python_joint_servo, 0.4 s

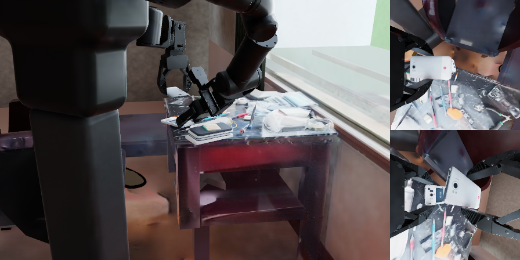R joints 106 -152 -54 -73 -72 -9 11, 492 -8 22, 28 72 -64, 93 -36 1, 67. L joints -73 19 -88 -79 164 -25 80, 504 43 118, 1 0 -100, 81 -58 1, 71. Camera -676 -669 484, 83 44 -34, 47 -88 0
right.servo_j([1.852, -2.650, -0.947, -1.266, -1.253, -0.162, 0.187])
right.gripper.move(0.067)
left.servo_j([-1.270, 0.335, -1.542, -1.383, 2.869, -0.438, 1.403])
left.gripper.move(0.071)

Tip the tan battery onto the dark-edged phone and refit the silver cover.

right.servo_j([1.858, -2.655, -0.944, -1.255, -1.250, -0.161, 0.196])
right.gripper.move(0.080)
left.servo_j([-1.261, 0.329, -1.545, -1.365, 2.869, -0.444, 1.389])
left.gripper.move(0.059)
